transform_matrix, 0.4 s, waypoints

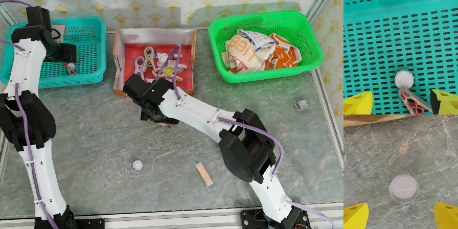R 342 20 61, 25 -4 -97, -16 -99 0, 65. L 583 361 83, 41 4 -91, -3 -100 -6, 56. Camera 1 -2 858, 39 -1 -92, -6 -100 -1
right matrix: 0.953 -0.164 0.254 0.342 -0.159 -0.986 -0.043 0.020 0.258 0.000 -0.966 0.061; gripper: 0.065
left matrix: 0.912 -0.025 0.409 0.583 -0.047 -0.998 0.044 0.361 0.407 -0.060 -0.911 0.083; gripper: 0.056

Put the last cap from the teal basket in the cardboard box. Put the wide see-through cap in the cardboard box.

right matrix: 0.943 -0.164 0.289 0.348 -0.166 -0.986 -0.015 0.019 0.287 -0.033 -0.957 0.034
left matrix: 0.924 0.101 0.369 0.589 0.092 -0.995 0.041 0.361 0.372 -0.004 -0.928 0.043; gripper: 0.057
